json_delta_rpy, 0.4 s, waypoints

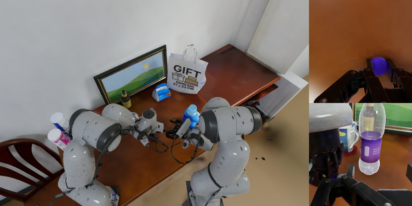R 429 -106 113, 60 76 -27, 78 -62 0, 89. L 377 5 14, 0 0 -100, 82 57 0, 29. Camera -151 -28 1222, 57 0 -82, -4 -100 -3

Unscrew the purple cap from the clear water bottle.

{"right": {"rotation": {"roll": -0.1, "pitch": -0.2, "yaw": 0.0}}, "left": {"position": {"x": -0.3, "y": 1.0, "z": 4.7}, "rotation": {"roll": 0.0, "pitch": -0.1, "yaw": 0.1}, "grip": 0.59}}
